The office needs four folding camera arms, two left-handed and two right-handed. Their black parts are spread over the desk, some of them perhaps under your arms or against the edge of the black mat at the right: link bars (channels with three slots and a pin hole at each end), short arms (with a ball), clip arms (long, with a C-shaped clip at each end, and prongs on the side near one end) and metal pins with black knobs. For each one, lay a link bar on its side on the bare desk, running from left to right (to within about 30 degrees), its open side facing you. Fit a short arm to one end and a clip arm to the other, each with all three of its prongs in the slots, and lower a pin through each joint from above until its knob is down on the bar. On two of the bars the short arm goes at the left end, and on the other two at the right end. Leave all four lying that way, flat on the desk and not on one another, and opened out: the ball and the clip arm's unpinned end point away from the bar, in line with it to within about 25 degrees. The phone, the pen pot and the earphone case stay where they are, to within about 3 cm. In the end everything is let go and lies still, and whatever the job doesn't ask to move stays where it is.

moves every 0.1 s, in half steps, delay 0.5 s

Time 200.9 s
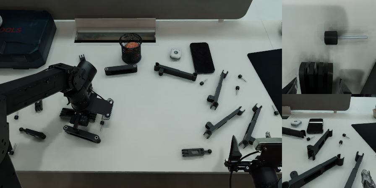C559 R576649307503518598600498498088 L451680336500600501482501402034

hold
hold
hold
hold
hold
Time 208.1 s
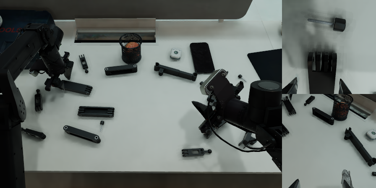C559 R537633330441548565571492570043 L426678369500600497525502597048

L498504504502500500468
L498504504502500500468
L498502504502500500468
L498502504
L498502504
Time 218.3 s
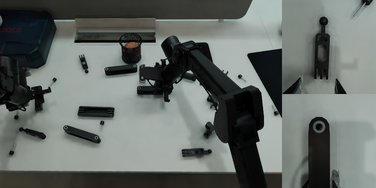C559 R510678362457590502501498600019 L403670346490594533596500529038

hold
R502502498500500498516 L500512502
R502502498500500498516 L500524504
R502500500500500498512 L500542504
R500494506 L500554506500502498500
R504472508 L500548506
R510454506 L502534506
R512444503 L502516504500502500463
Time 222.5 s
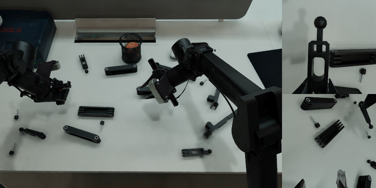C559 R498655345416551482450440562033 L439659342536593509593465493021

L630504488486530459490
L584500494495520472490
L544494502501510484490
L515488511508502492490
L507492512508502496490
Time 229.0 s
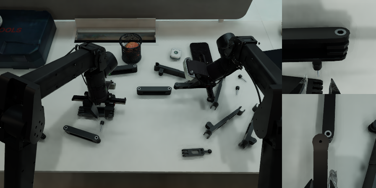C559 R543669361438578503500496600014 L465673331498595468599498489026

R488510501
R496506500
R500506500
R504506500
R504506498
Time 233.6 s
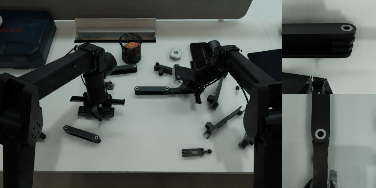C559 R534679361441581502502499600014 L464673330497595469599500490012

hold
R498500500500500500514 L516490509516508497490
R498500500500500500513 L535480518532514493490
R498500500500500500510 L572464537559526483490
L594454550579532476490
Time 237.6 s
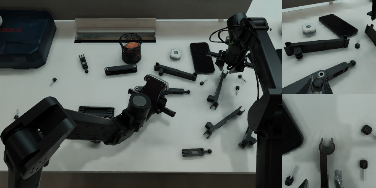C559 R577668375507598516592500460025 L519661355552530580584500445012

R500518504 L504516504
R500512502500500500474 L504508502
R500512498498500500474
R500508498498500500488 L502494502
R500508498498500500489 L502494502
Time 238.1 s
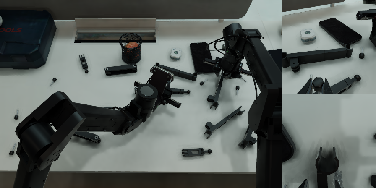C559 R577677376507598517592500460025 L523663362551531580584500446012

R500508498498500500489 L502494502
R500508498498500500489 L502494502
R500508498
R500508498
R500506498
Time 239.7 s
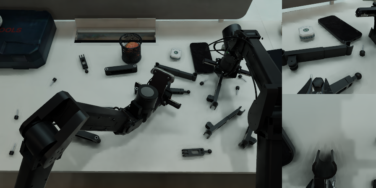C559 R578678377507598517592500460011 L524664362552531580584500445012

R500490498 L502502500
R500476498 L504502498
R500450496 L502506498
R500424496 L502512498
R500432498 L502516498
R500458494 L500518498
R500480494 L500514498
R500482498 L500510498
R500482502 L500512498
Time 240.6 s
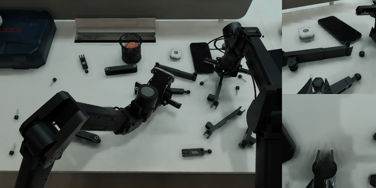C559 R578672377507598516592500460011 L524664362552531580584500445012

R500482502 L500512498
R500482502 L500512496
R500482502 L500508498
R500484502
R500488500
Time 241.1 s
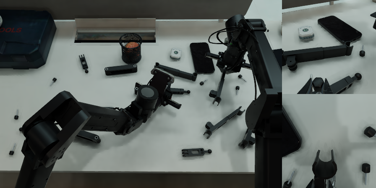C559 R577669376507599515592499460011 L524665362552530580584500445012

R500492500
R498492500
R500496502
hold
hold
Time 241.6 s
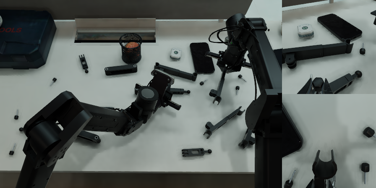C559 R578668376507598516592499460011 L524666362552531580584500445012

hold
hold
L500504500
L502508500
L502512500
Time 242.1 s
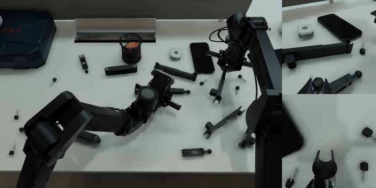C559 R578667376507598517592500460011 L524666362552531580584500445012

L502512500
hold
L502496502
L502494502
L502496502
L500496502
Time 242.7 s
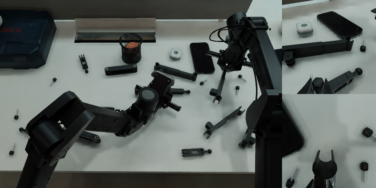C559 R578667376507598517592500460011 L524668362552532579584500445012

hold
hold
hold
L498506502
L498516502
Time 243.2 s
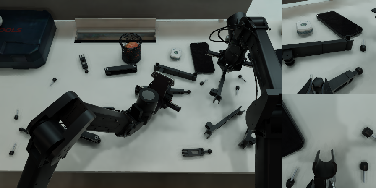C559 R578667376507598517592500460011 L525668362552531579584500445012

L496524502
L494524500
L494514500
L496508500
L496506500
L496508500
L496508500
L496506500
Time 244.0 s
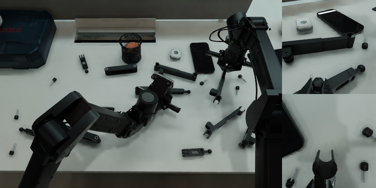C559 R578667376507598517592500460011 L524671362552530580584500445012

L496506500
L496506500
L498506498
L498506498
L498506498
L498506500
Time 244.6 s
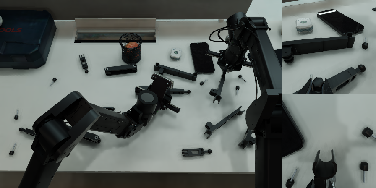C559 R578667376507598517592500460011 L524671362552530580584500445012

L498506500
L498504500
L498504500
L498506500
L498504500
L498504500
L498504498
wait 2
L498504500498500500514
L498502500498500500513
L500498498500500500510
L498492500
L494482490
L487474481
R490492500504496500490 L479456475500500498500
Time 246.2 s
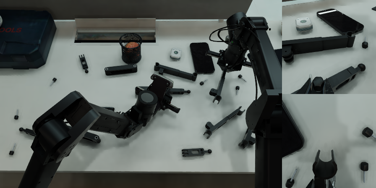C559 R578667376507598517592500460011 L525672362553531579583500444023

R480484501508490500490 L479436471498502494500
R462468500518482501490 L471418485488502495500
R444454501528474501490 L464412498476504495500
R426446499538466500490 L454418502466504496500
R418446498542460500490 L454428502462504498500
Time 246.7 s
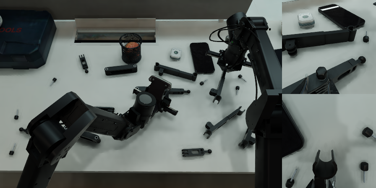C559 R578668376507598516592500460011 L520672358550536579584502445024

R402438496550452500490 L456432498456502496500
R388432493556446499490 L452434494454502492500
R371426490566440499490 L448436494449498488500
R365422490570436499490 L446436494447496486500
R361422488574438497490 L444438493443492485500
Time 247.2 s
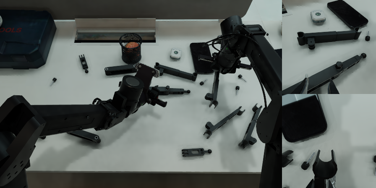C559 R565660372502594534598505480011 L508657357549553569585491447024

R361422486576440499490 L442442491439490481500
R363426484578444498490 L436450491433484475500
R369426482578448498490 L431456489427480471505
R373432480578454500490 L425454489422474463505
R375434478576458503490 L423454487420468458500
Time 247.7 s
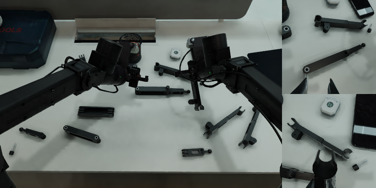C559 R536648365478570568595502530011 L492644357548576544586467462024

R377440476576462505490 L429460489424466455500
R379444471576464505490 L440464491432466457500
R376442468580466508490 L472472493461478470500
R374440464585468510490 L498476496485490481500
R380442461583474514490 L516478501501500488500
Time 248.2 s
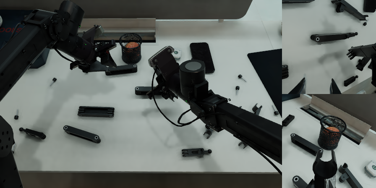C559 R504637360447529580576474560011 L472635357560580508579439511028

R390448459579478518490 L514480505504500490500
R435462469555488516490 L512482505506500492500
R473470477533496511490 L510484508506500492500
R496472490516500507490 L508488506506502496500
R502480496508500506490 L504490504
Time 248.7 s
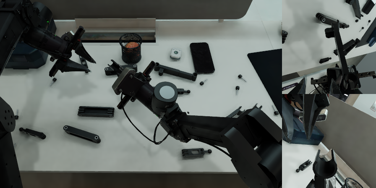C559 R473631353425483564560442555011 L462632356572569495563437545028

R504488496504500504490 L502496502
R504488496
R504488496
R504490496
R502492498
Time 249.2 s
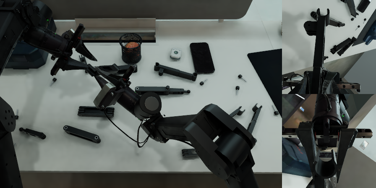C559 R464627349423465553560434544011 L463630357574567496562434543028

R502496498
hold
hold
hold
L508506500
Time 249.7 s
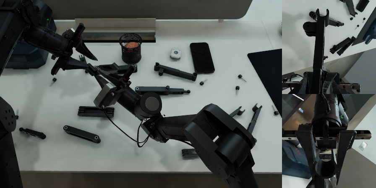C559 R464626349423463553561434543011 L464630357574567496562434543028

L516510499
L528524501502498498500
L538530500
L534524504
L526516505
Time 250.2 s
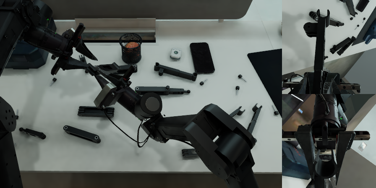C559 R464626349424463553562434543011 L464630357574567496562434543028

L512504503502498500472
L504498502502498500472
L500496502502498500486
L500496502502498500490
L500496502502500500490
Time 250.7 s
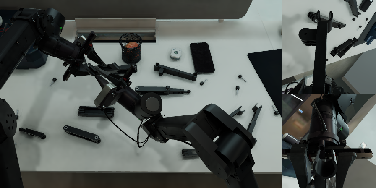C559 R464626349424463553561434543011 L471638356575566495561434543028

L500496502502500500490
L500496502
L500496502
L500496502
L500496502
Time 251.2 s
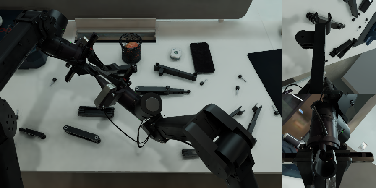C559 R464626349423463553561434543011 L471638357575566496561433543011

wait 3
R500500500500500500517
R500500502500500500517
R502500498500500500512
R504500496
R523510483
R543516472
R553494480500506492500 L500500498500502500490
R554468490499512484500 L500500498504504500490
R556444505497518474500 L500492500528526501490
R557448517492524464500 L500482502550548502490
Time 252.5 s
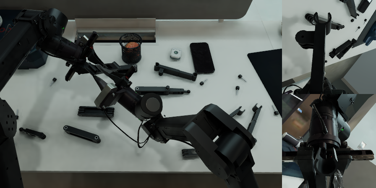C559 R466627348424464554562434543026 L472637357575566497561433543011

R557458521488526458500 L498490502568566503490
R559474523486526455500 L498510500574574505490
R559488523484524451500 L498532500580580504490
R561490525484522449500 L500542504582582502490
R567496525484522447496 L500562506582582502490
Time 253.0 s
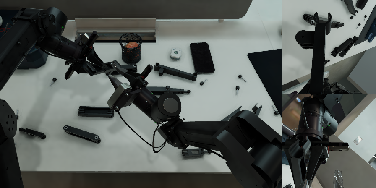C559 R480616347427473563558427536026 L472634357575566497565427523011

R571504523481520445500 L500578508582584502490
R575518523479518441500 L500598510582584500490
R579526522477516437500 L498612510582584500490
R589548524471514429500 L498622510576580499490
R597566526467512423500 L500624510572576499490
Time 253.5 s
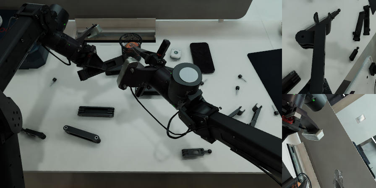C559 R495607352438504578537413534025 L471639357573568493552439441011

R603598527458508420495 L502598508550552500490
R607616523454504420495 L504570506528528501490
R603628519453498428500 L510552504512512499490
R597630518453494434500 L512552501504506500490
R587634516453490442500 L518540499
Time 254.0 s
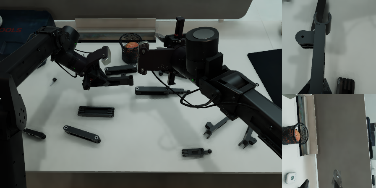C559 R515610360462542582498411545023 L471664358570571490498488401011

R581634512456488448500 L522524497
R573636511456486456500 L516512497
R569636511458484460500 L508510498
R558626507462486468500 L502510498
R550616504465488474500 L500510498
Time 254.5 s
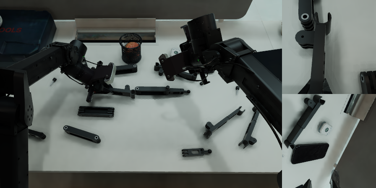C559 R540637367499579561457444571019 L473676359569572490485501401011

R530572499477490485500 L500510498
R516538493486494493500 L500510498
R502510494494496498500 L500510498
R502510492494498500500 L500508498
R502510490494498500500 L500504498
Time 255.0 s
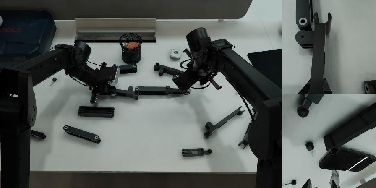C559 R556668372521591537440482578019 L476676359569572490484502401011

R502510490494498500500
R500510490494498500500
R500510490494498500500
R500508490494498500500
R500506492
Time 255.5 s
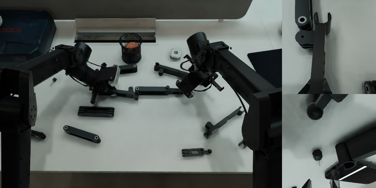C559 R557671372523591534438487577019 L476677359569572490485501401011

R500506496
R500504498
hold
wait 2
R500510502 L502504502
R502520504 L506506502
